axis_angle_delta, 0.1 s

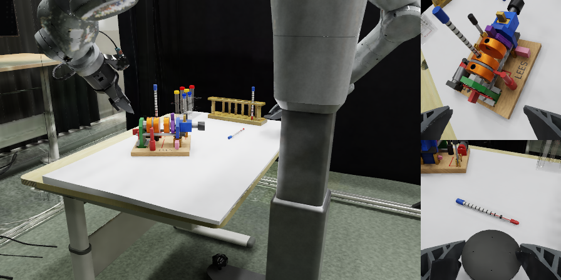R 179 -453 65, 80 34 -49, 39 -92 -1, 51. L 479 -26 167, -7 -67 -73, -76 51 -40, 65. Camera -139 736 389, 41 -85 -32, -90 -43 0

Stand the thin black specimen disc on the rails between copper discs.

right position: -0.2 0.0 5.0; rotation: -0.71 -0.16 0.68 0.5; gripper: 4.4
left position: 0.0 0.0 0.0; gripper: 6.6
